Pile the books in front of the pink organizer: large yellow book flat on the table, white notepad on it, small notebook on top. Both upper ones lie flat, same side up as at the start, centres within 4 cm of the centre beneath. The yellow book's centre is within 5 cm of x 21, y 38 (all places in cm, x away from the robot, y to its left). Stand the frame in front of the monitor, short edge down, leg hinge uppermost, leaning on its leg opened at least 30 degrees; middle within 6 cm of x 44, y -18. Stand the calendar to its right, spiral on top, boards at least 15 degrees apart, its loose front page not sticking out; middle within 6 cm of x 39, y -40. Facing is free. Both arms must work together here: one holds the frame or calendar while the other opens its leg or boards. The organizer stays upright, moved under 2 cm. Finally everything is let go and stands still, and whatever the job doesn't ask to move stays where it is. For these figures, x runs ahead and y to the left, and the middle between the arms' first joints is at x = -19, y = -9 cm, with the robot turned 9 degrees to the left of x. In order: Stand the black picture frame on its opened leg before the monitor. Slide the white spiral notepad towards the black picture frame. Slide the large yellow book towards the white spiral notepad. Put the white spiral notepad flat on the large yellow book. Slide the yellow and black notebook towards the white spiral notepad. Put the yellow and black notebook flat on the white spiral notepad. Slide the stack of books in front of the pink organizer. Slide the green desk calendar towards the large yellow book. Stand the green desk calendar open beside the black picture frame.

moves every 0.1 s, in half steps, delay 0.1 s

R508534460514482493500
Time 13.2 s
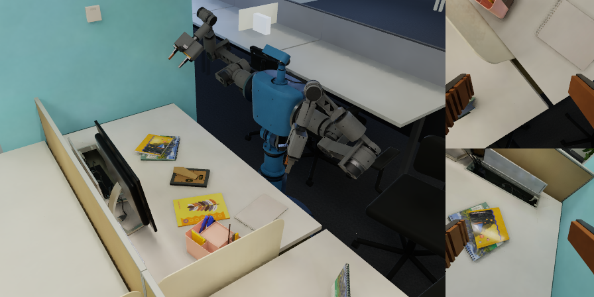C534 R434702746433561457427461557068 L559728553475595482511521597068

R516566419532464485500
R518578409536460483500
R518580406534460485500
R519578407533460486500
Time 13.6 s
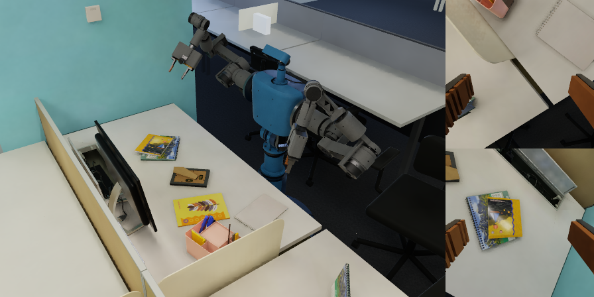C534 R437715730451575457413460529068 L559728553475595482511521597068

R519580407533460486500
R521580408531460487500
R523580409531460487500
R523580409529460488500
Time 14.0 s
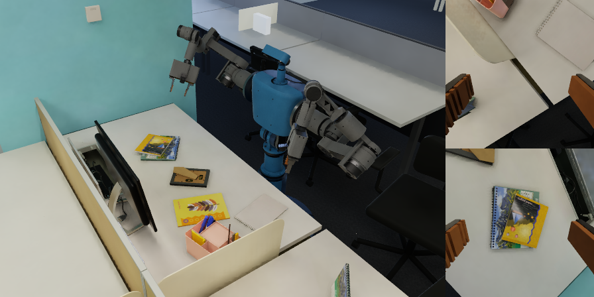C534 R441732711470589465406466492068 L559728553475595482511521597068

R523582409527458489500
R521582411524460490500
R523582409524462490500
R524584410523460491500
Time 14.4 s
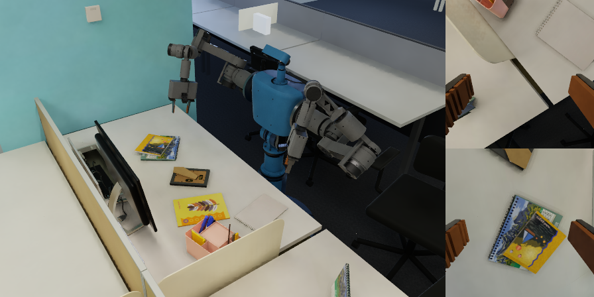C534 R445749692487596477412478459068 L559728553475595482511521597068

R526584411522460493500
R526586411519460493500
R522584414518460495500
R524584415517460497500
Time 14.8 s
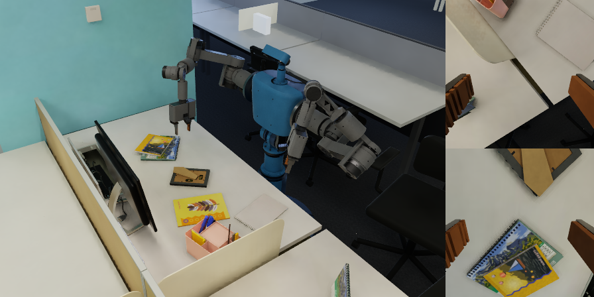C534 R448767673496599489428490431068 L559728553475595482511521597068

R525584413514462497500
R529586414511460498500
R532586413510460499500
R522550450506478499500
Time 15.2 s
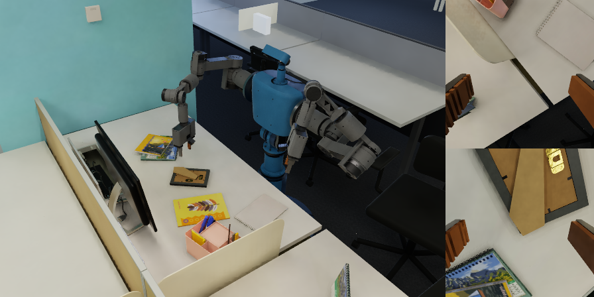C534 R452785655499600499452498412068 L559728553475595482511521597068

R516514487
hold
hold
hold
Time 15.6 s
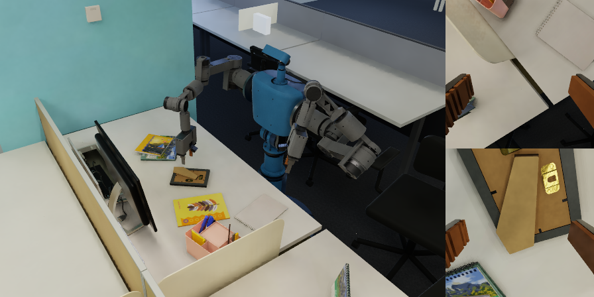C534 R454789651500600500458500409068 L559728553475595482511521597068

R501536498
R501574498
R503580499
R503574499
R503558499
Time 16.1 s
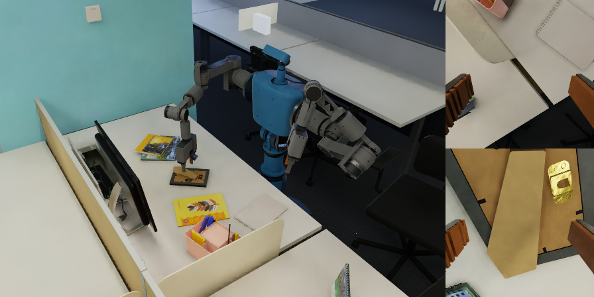C534 R454803650500600500458500409068 L559728553475595482511521597068

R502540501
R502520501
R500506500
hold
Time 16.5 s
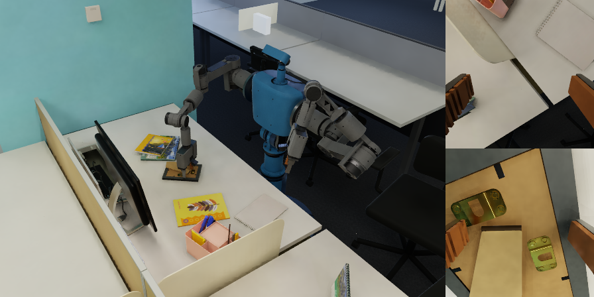C534 R454810651500600500458500409068 L559728553475595482511521597068

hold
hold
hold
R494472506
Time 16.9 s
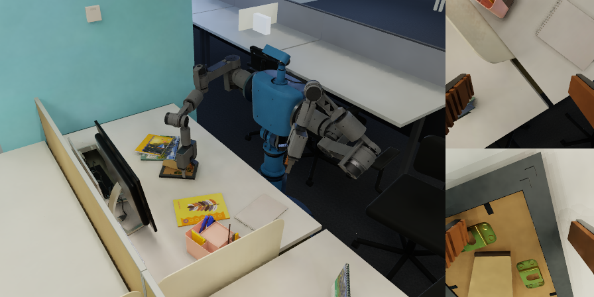C534 R454810651500600500457500409068 L559728553475595482511521597068

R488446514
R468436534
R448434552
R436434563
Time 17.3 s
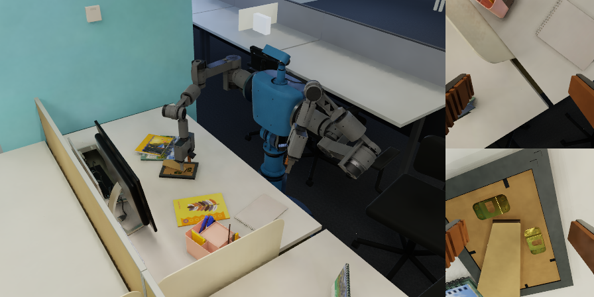C534 R450800656500600500458500409068 L559728553475595482511521597068

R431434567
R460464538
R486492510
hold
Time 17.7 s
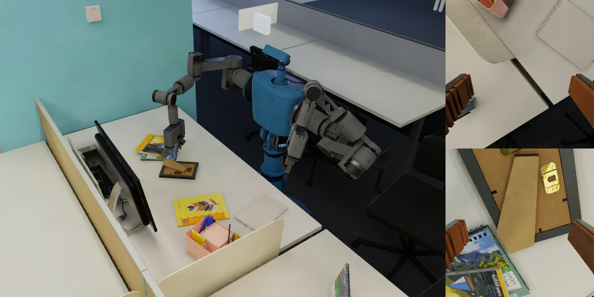C534 R439789666500600500457500410068 L559728553475595482511521597068

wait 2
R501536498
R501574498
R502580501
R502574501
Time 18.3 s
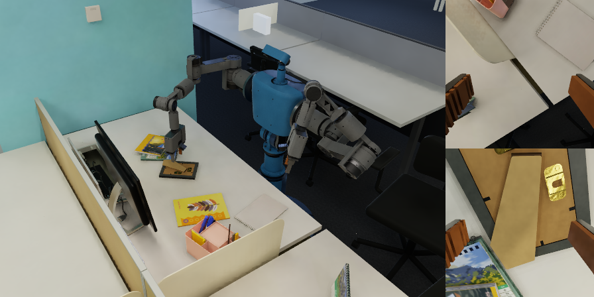C534 R439799665500600500458500409068 L559728553475595482511521597068

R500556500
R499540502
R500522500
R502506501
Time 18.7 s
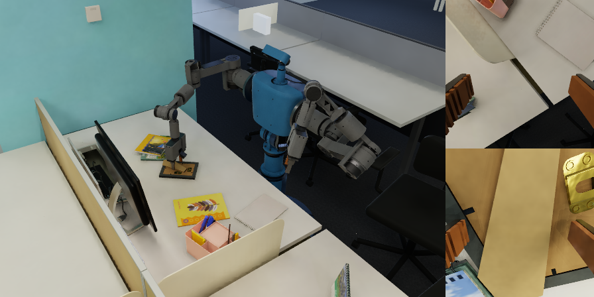C534 R439810666500600500458500409068 L559728553475595482511521597068

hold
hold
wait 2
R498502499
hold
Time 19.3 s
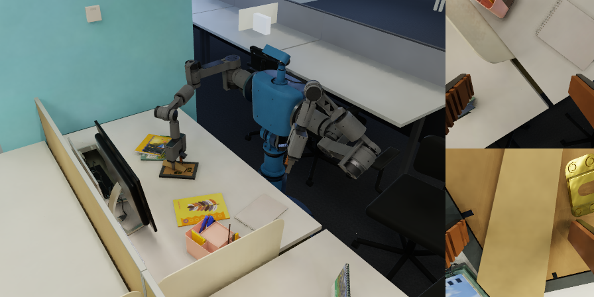C534 R439810666500600500458500409068 L559728553475595482511521597068

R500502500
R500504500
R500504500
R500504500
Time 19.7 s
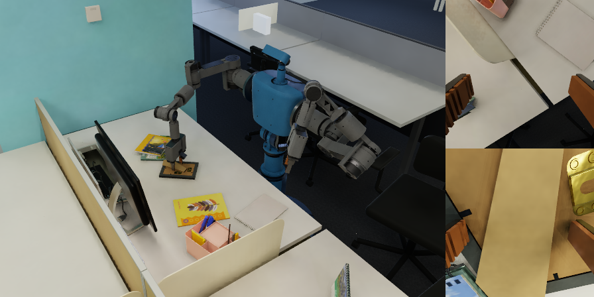C534 R439811666500600500457500410068 L559728553475595482511521597068

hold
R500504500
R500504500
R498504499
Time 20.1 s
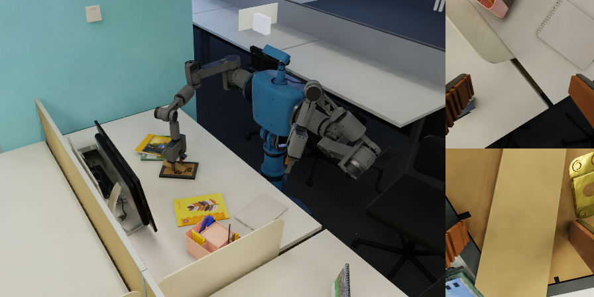C534 R439811666500600500458500409068 L559728553475595482511521597068

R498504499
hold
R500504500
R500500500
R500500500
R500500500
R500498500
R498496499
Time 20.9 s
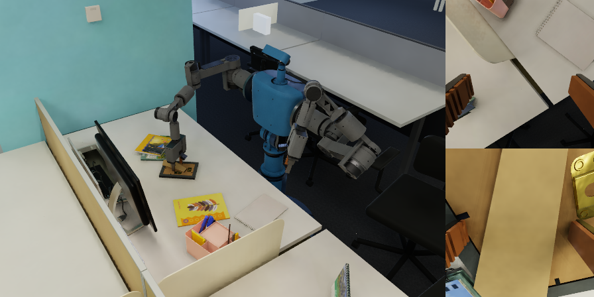C534 R439812666500600500458500409068 L559728553475595482511521597068

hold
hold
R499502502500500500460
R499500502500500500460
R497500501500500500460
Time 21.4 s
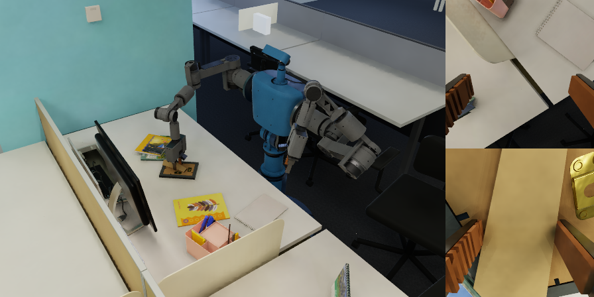C534 R439812666500600500458500409047 L559728553475595482511521597068

R499500502500500500460
R500500500500500500460
hold
R500482500 L467510524509502504482
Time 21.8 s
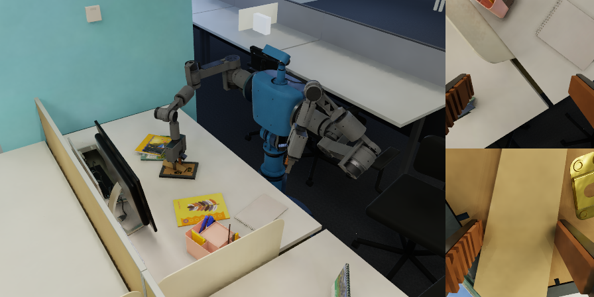C534 R439812666500600500458500409047 L559728553475595482511521597068

R500462500 L433518549519504508482
R500446500 L424520555520506509492
R500438500498502499490 L424522555518506510495
R501440491494514498490 L424522555519506508500
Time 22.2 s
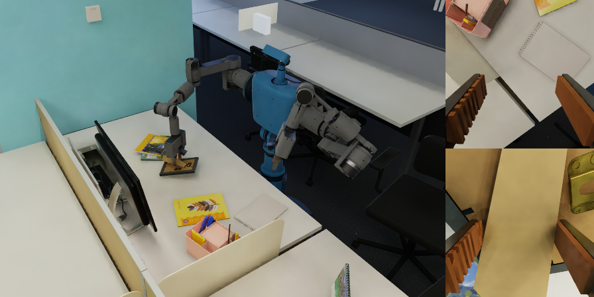C534 R439803666500600500458500409047 L545732562469595495513509599049

R503448485489526498490 L424522555520506509500
R507458483484534494490 L424522555520504509500
R507468483481542492490 L424522555520504509500
R506474484481546492490 L426522556520504509500
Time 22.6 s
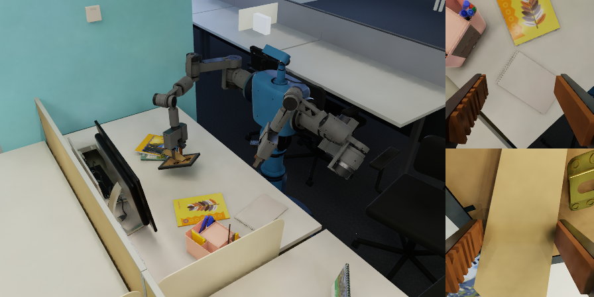C534 R441793663503600491438494421047 L528736574462592511517495599048

R506476487482546490490 L426522556520504509500
R506478487482544488490 L426522556519504511500
R506480487482544488490 L426522556519504511500
R507482490483546489490 L426522556519502511500
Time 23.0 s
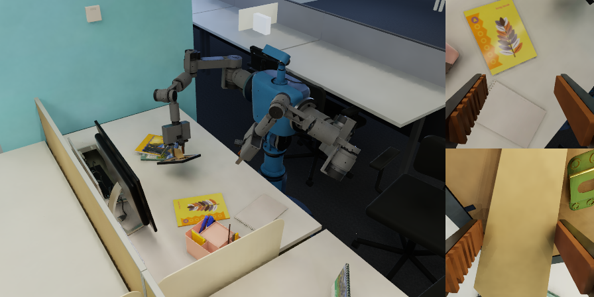C534 R443788659504597476414491449047 L512741586456586525520482596048

R506482492483546489490 L426522556520502509500
R506482492483546486490 L426522556520504509500
R506482492483544486490 L425520558519502511500
R506482492483544486490 L428520557519502511500
